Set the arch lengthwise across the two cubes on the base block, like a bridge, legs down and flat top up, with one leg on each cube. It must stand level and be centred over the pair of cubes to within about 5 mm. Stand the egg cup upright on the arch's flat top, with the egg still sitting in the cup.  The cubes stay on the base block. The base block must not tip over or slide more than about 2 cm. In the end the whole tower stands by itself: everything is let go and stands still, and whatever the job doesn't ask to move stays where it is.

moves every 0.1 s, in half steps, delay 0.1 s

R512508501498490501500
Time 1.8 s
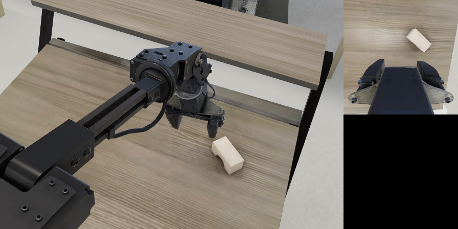C550 R511621344512599509407509535056

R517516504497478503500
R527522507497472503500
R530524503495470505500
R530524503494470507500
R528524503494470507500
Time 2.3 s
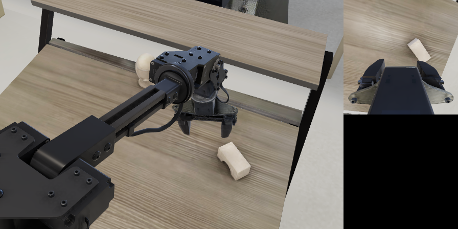C550 R515624345510599508401509514056

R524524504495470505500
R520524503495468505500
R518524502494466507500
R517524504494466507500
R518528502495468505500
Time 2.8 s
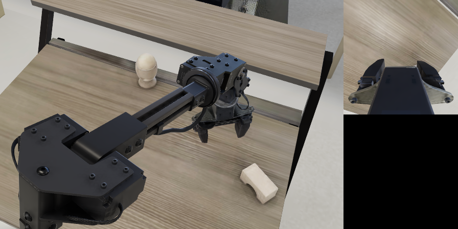C550 R523629346506600506402507480056

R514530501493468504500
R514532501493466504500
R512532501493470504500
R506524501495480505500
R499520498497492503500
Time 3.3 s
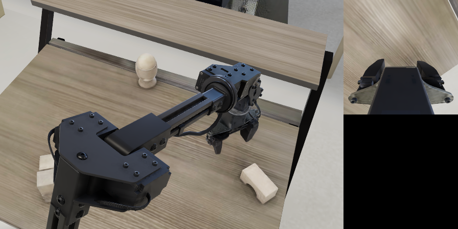C550 R527635347503600502411503455056

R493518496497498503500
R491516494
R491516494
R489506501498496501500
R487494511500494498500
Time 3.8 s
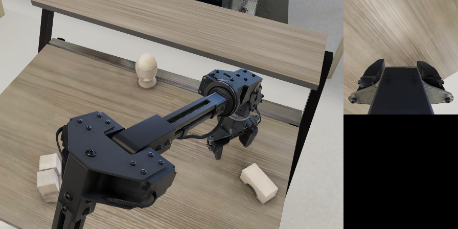C550 R527639346500600499412500452056

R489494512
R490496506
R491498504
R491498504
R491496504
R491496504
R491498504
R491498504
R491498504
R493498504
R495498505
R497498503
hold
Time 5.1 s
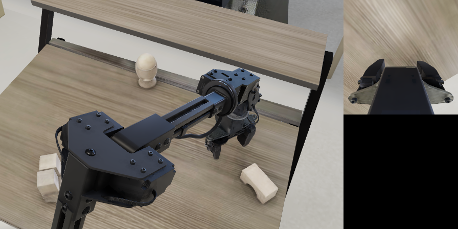C550 R526639346500600499413500451056

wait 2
R512496484
R526494471500496500500
R540492456500494500500
R548490448500496500500
R547490450
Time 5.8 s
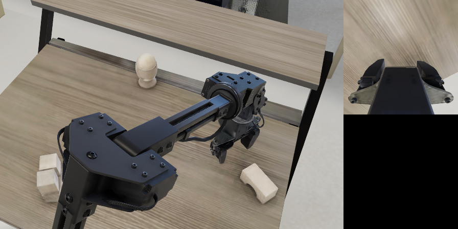C550 R530638343501600499417500444056

R531492466500504500500
R525494473502502500500
R523498475500498500500
R525498473
R523498475
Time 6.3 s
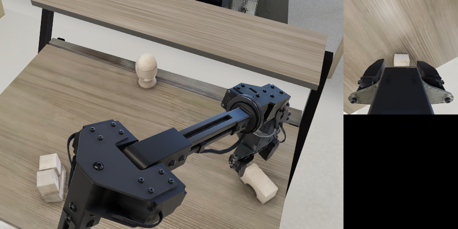C550 R536638337501600500418501442056

R519498480502502500500
R514502483
R512506484
R510506486
R504506491
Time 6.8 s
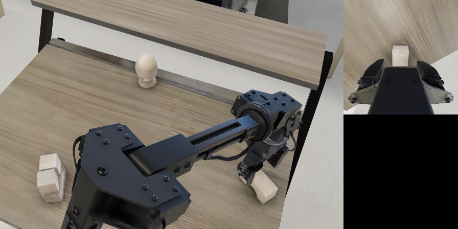C550 R539638334501600500419501442056

R499504498
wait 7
R506510493
R509520488
R508526485
R507526487
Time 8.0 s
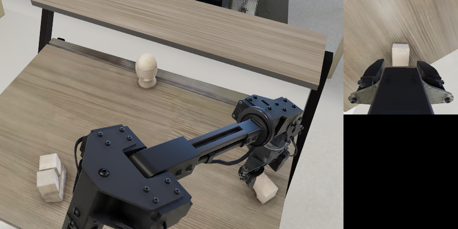C550 R539639333502600500418501442056

R504526493
R501524496
R501520496
R501518496
R499514498498498501460
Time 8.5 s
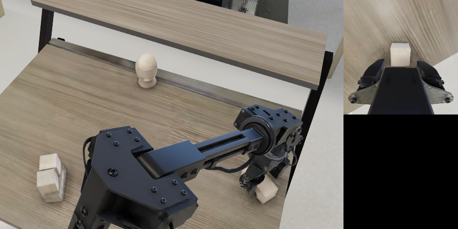C550 R540644332502600500418502443056

R499508498498498501460
R500506498500500500460
R500504498500500500472
R500504498498500501472
R500504498498500501472
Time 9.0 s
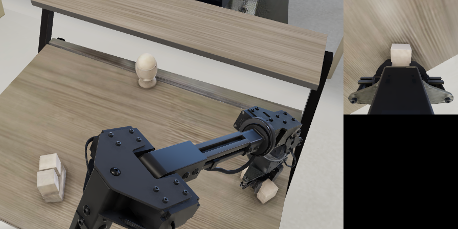C550 R540645332502600500418501443030

R490488498
R482472498
R461464501
R440462502500500498490
R433462506502500499490
R427468511502502499490
R424474508500506498490
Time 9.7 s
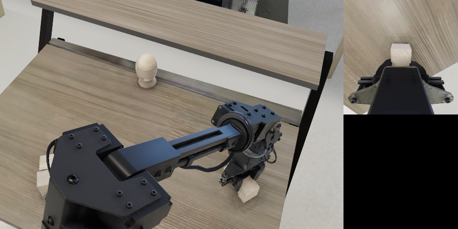C550 R530640330500600499416499446030

R420476507500506498490
R448482510
R448482510503502497490
R436482507502508499490
R423480504500508498490
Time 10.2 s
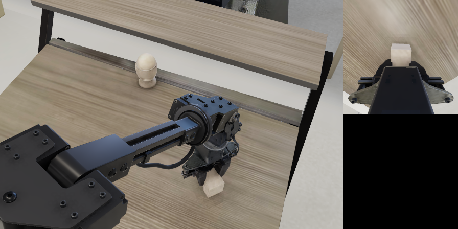C550 R515637330499600498411498454030

R422476508503506497490
R420478507502506499490
R422478508502508499490
R420480507502508499490
R419480505502506499490
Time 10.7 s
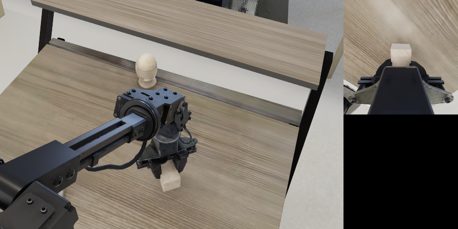C550 R497633331499600498406499466029

R419480503500506498490
R417480502500506498490
R417480504502506499490
R418482500500504498490
R418482500500504500490
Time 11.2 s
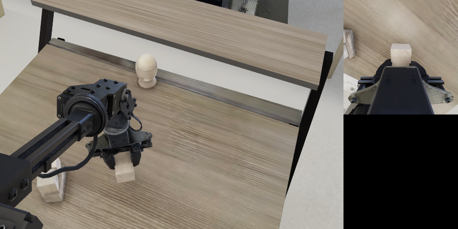C550 R481630332500600501402500478029

R417482502500504500490
R419482505500504498490
R419482505500502498490
R421484501500500498490
R429484503502500499490
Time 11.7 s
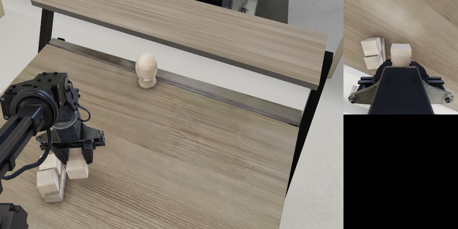C550 R461627332500600499400499490029

R452488503
R460496503
R465504502
R467506502
R471506501
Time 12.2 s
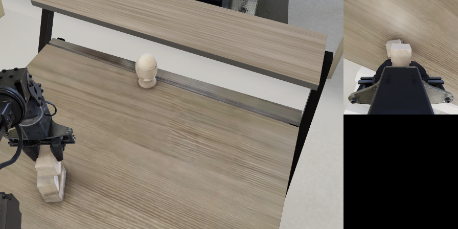C550 R451626332499600500400499491029

R479504503
R485506501
R491510502
R493514502
R496512501
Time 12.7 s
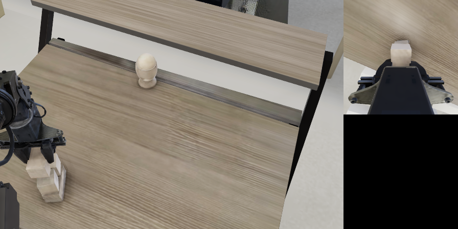C550 R447627332499600500400499490029

R500506500
R506502499
R506502501
R504502501
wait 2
R503508497
R503512495
R501510494
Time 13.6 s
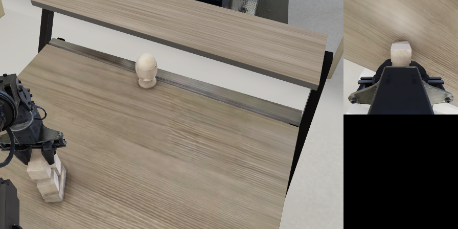C550 R447629332500600500400500490029

R500510498
R500512498
R502510499
R502512499
R500514500
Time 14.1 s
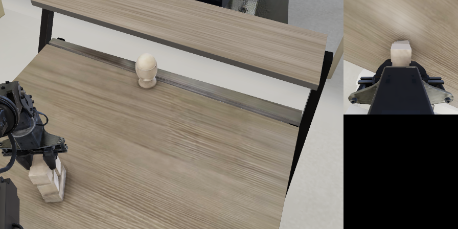C550 R448631331499600500400500490029

R500512500
R500500500
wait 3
R500498500
R500490500
R500488500
R500486500
R500482500
R500484502
R500490500
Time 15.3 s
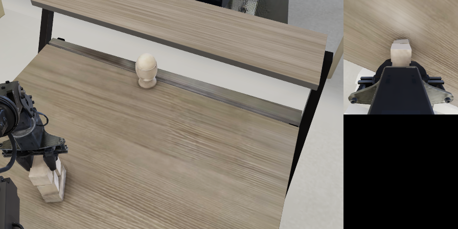C550 R448631331500600499401500490029

R502494499
R502500500
R500504502
R500508500
R500510498
R500510500
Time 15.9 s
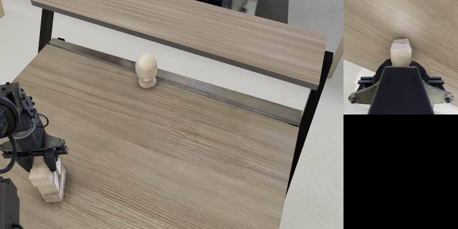C550 R448631331500600499401500490029

R500510500
R500510500
R500500500
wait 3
R500500500500500500528
R500500500500500500528
R500502500500500500523
R500502498500500500505
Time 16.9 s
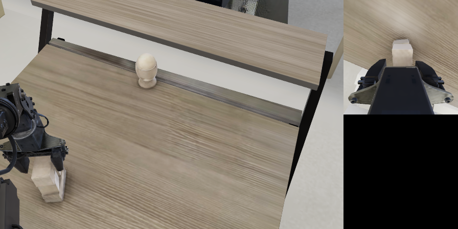C550 R448631331500600500401500490051

hold
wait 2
R500480500
R500458500
R508430516506502499500
R515408532512506501500
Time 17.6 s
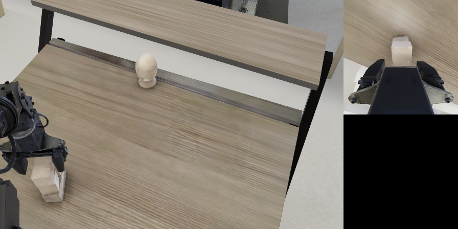C550 R448630330501600497401501490055

R526428552518508500500
R538460563523512499500
R541478560519512498500
R543492560519514498500
R543506566521514499500
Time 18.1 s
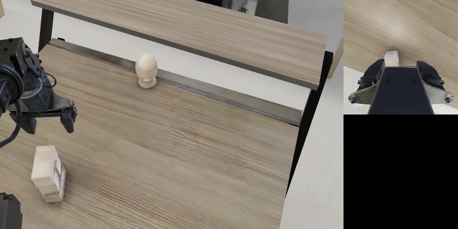C550 R454616341502599511400502496055

R544512564519516498500
R544512564519516497500
R545512567521516497500
R544512564521516499500
R546512565521518499500
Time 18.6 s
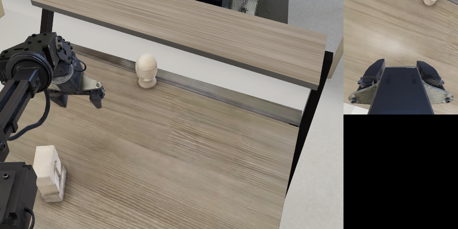C550 R463619357506595529400504506055

R546512565521518497500
R544512564521516497500
R544514564519516498500
R546514565519516498500
R546514563519516498500
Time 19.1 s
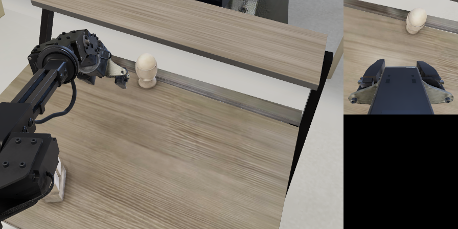C550 R471622371511589544402503518055

R544516562519514498500
R542518562516514500500
R538518555513512499500
R527514533508508500500
R520512526504504499500
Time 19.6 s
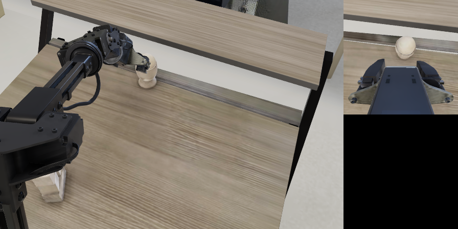C550 R480625386517581556404501528055

R520510528
R518510527504504501500
R518512521
R514508518
R511504515
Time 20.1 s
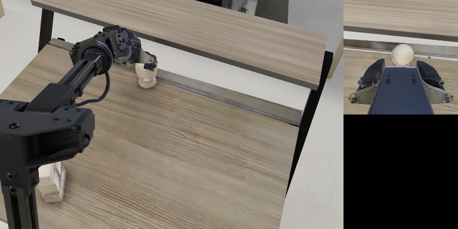C550 R483629392519580557405501531055

R507508512
R507508514
R507504512
R503500505
R500498500
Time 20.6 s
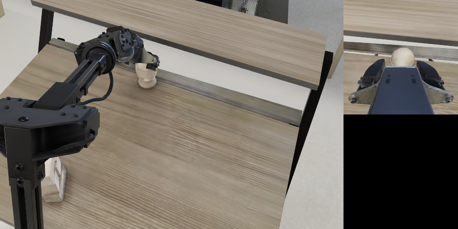C550 R484631394519580557405501531055

R500494500
R500494502
R501494502
R500494502
R501492502
R500494502
R500494502
R501494502
R500492502
R500494502
R501494502
R500492502
R500494502
R501494502
R500494502
R500494502
R501494502
R501492502
R501492502
R500494502
R500494502
R500494502
R500494502
R500494502
R500496502
R510508509
R519518515
R518522517
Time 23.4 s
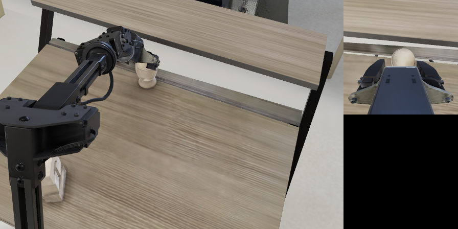C550 R484631395519579558405501530055

R517524516
R511518515
R507514514
R506508508502502500460
R505502503502502500460
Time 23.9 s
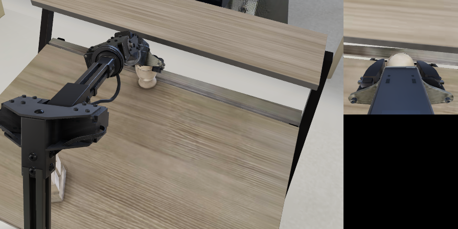C550 R487636398519579558405501531051

R503500503500500500460
R506498501500502500460
R504500501502502500460
R499488489
R493478480
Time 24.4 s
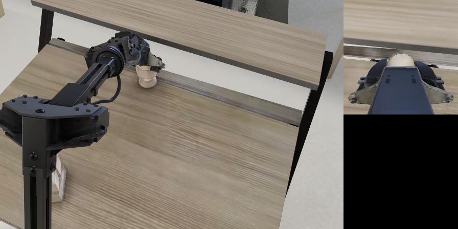C550 R487636398519579558405501531047

R478466455
R465450440
R461442439
R452442445506496499490
R456452454504496499490
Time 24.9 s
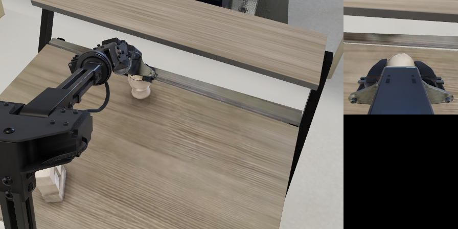C550 R483631385521581555406501534047

R458454453
R460456447
R462460454
R460458453
R458460444
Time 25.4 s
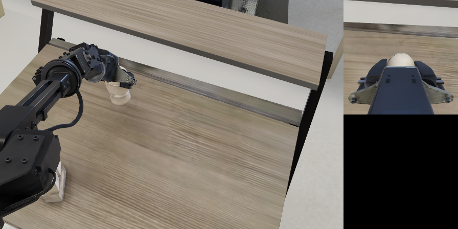C550 R475624375520580557405500532047

R461462449
R459462451
R458460444
R463464450
R461460449504496501490
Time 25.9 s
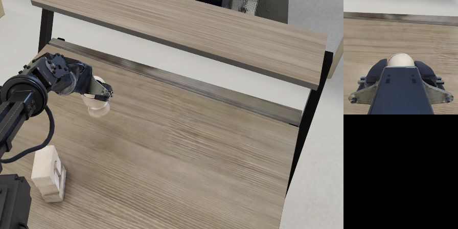C550 R466617361520580557405500533047

R460462445
R463464450
R461464449506496499490
R459462442
R460466447
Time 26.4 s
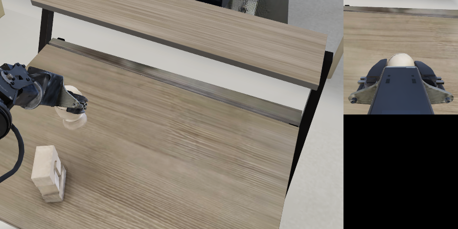C550 R459611349520580557406500533047

R459472449504494501490
R463480450
R466484455
R477488470
R483500477
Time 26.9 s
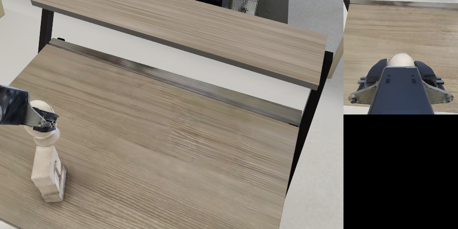C550 R451607337519579558405500532047

R488510483
R490514483
R491510485
R493506488
R495506495
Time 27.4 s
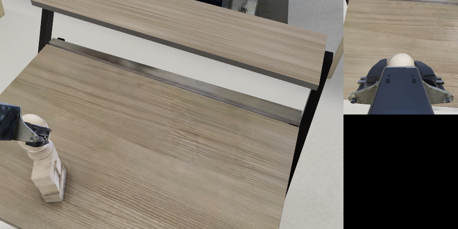C550 R449610334520580557405500532047

R498508500
R502508500
R501506502
hold
hold
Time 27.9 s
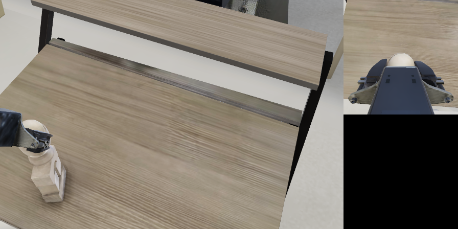C550 R449612333520580557405501532047

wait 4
R499502498
R496508493
R496506493
R495510495
R495512497
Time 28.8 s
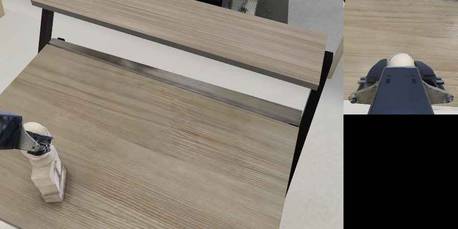C550 R449613332520579558406500533047

R495510497
R497510497
R496512499
R498512500
R496512499
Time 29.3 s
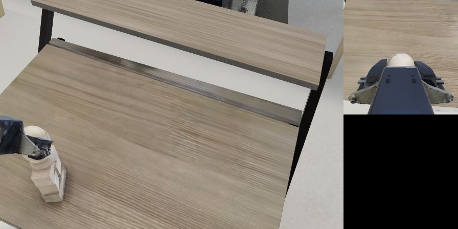C550 R449615332520579559406499533047

R499512498
R497512497
R497516497
R499518498
R500500500500500500490
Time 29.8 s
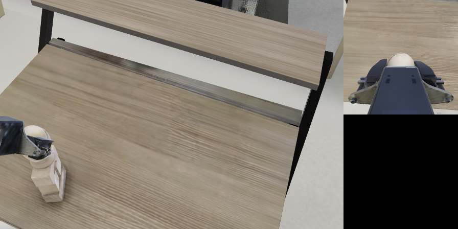C550 R449615333519577561405498532047

R500500500
R500506498
R500506498
R500506498498500500514
R500506498498500500510
R500504498498500500509
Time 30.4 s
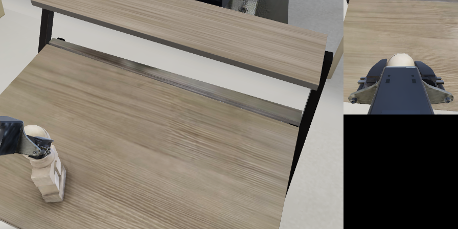C550 R449615333519577561405498532051

R500504498
R500504498
R500504498
R500504498
R500490498
R500476498
R498452500
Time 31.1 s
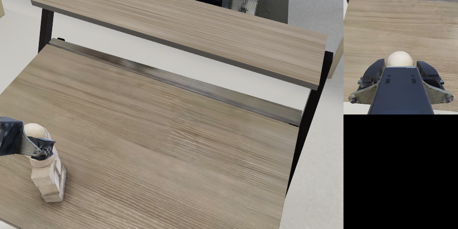C550 R448615333519577560405499531056

R498434501
R498426501
R498430500
R498450500
R498464500
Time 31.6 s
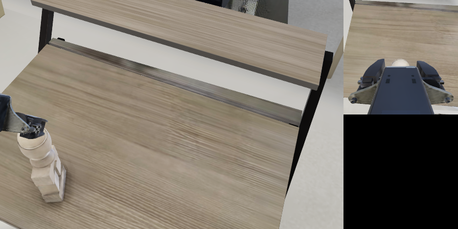C550 R449603333520578559405501531056

R499488498
R499502498
R499508498
R499504498
R501500496
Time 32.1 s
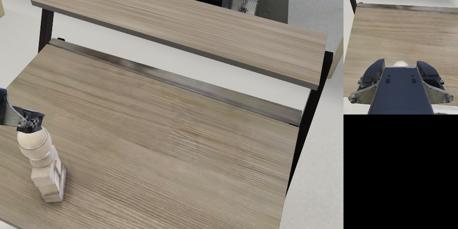C550 R449600333520578560405500531056

hold
hold
hold
hold
hold
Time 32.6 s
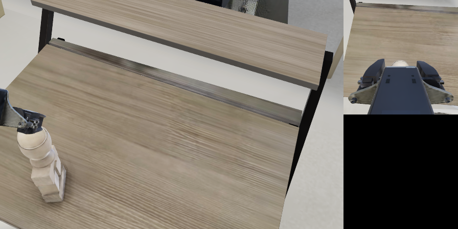C550 R449600333520578560405500532056

hold
hold
hold
hold
hold
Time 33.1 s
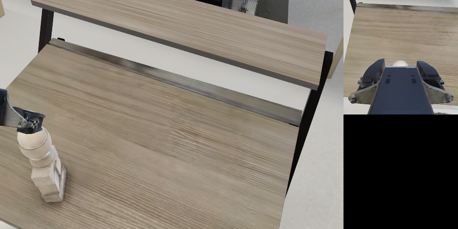C550 R449600333520578560405500532056

hold
hold
hold
hold
hold
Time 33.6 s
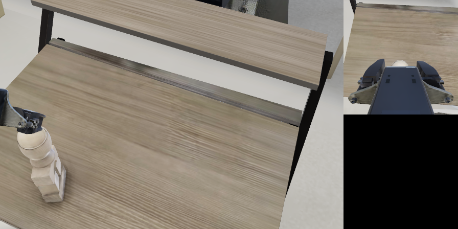C550 R449600333520578560405500532056

done
